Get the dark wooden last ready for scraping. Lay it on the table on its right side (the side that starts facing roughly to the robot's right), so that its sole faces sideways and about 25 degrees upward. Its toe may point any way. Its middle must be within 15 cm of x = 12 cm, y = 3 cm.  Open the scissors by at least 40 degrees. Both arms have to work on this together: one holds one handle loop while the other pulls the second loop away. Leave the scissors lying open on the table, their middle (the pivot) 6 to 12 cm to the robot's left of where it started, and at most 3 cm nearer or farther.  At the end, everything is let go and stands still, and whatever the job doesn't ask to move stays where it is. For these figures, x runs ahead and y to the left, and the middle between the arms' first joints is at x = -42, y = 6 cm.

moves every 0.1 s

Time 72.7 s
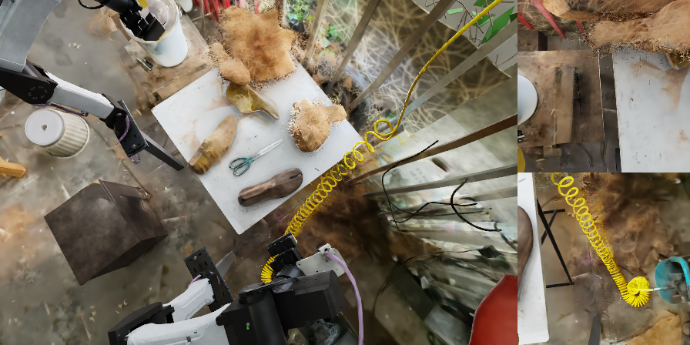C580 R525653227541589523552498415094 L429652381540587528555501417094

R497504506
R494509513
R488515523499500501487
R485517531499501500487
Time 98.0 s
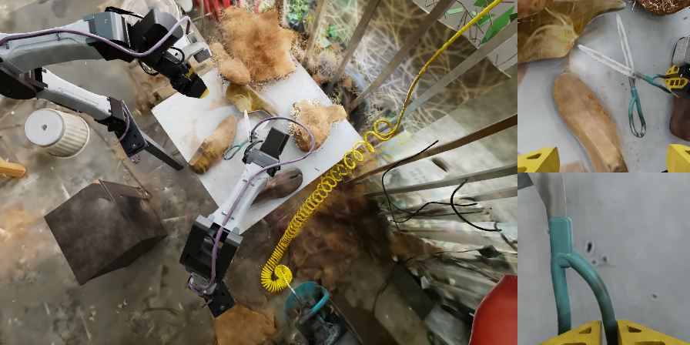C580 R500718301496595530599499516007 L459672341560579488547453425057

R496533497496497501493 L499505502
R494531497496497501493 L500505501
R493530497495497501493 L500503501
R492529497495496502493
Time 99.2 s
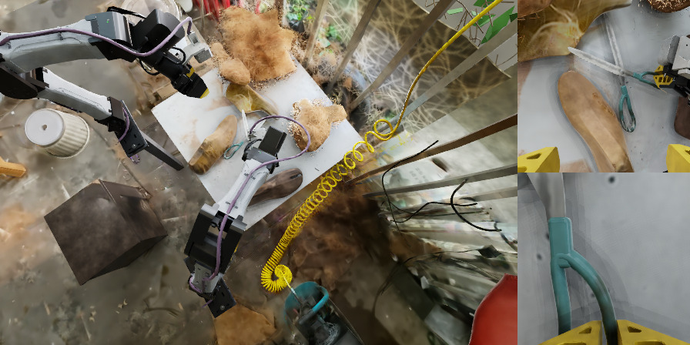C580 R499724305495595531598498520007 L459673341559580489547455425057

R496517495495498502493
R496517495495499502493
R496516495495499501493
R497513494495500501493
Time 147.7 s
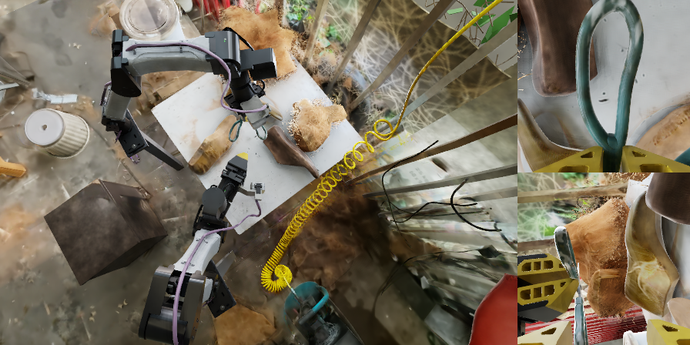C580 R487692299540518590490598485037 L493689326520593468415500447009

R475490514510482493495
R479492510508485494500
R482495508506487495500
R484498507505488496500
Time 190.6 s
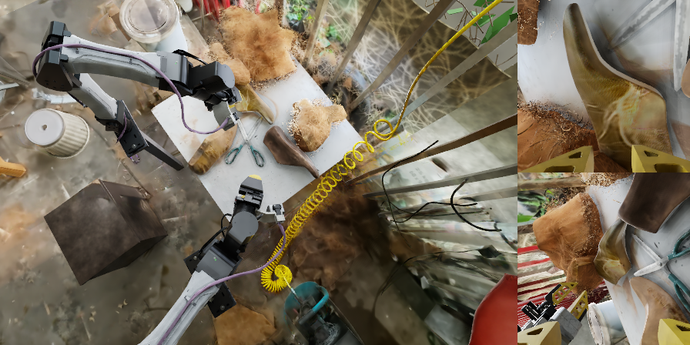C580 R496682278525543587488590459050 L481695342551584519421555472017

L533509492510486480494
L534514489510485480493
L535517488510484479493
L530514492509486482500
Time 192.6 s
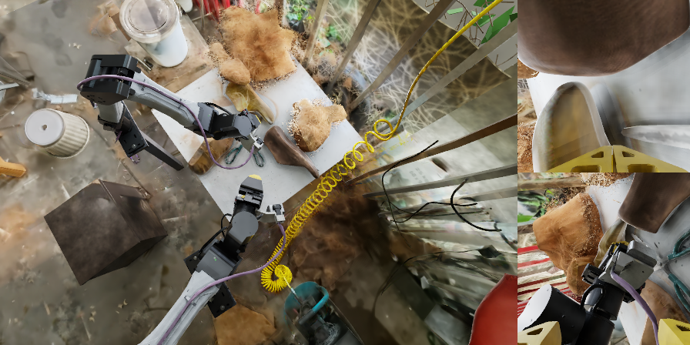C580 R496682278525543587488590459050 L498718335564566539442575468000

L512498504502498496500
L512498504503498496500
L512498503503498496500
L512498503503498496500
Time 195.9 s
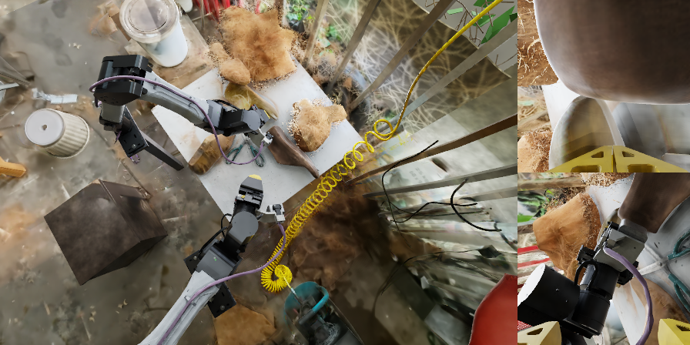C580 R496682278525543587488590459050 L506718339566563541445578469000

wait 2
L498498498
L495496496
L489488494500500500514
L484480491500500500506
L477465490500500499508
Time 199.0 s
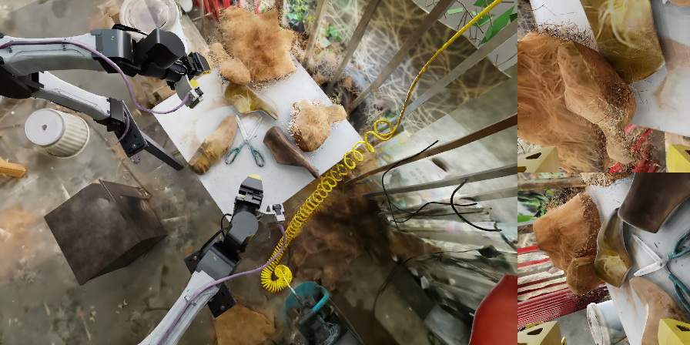C580 R496682278525543587488590459050 L457677354556578528428562469057

L496493496
L497493496
L497493496
L497492497
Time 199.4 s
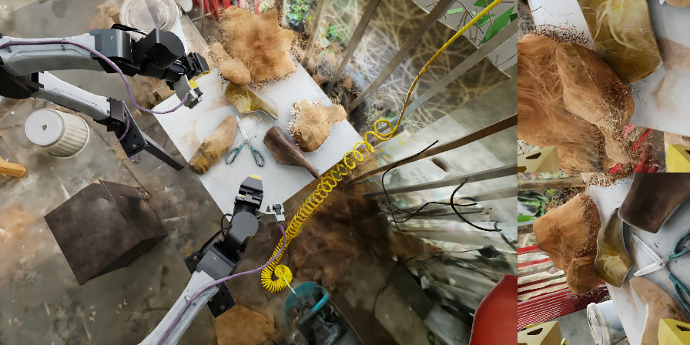C580 R496682278525543587488590459050 L457677354556578527428562469057

L498493497
L499496498
hold
hold
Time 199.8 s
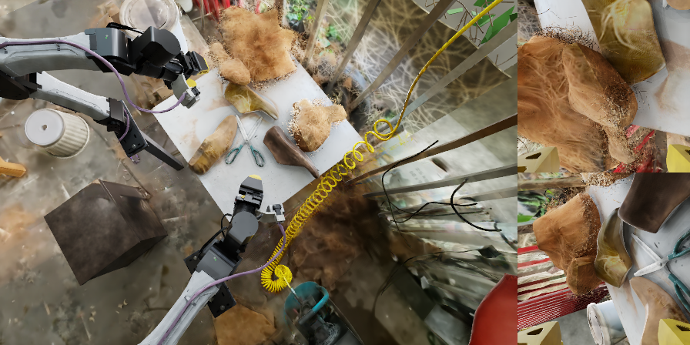C580 R496682278525543587488590459050 L456676353558577526429563470057

hold
hold
hold
hold
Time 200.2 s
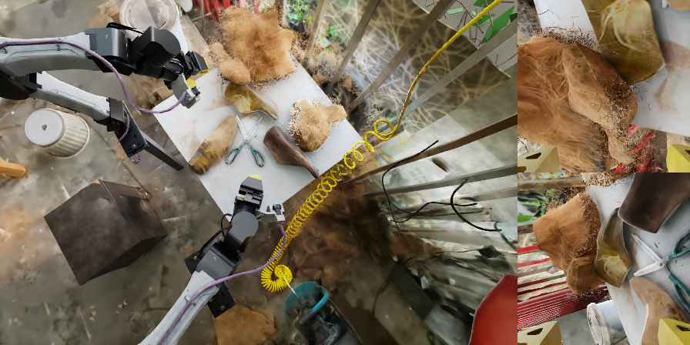C580 R496682278525543587488590459050 L456676353558577526429563470057

hold
hold
hold
hold
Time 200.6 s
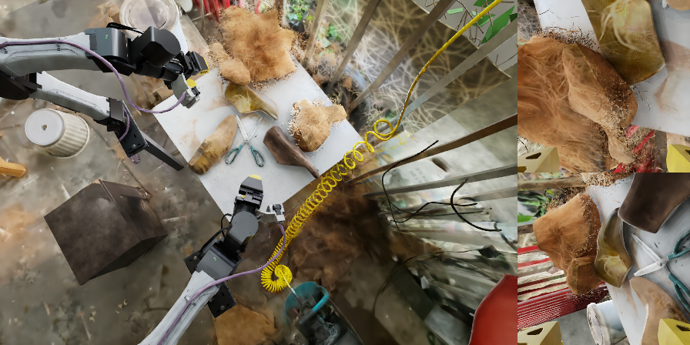C580 R496682278525543587488590459050 L456676353558577526429563470057

hold
hold
hold
hold
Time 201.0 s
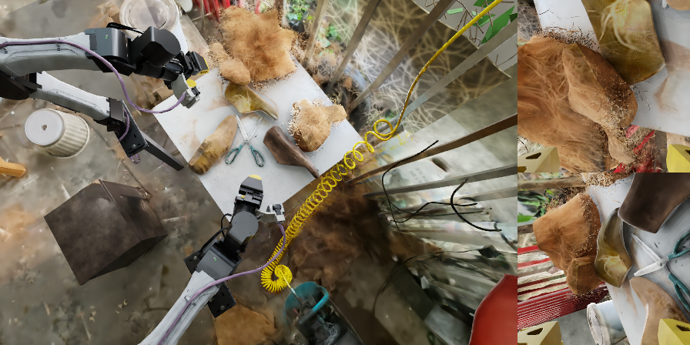C580 R496682278525543587488590459050 L456676353558577526429563470057

done
